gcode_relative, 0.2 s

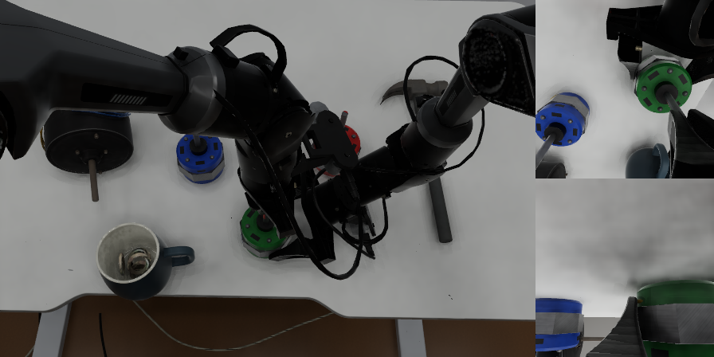R 260 -20 22, -14 74 -66, -98 -19 0, 70. L 258 -7 124, -1 1 -100, -94 -33 0, 8. Camera 4 -7 685, 45 0 -89, 1 -100 1

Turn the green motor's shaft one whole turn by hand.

T1 G91 G1 X0.0 Y0.0 Z0.0 A0.0 B0.2 C-0.1 S58.0
T2 G91 G1 X-0.3 Y0.6 Z0.0 A0.4 B0.3 C-22.4 S0.0
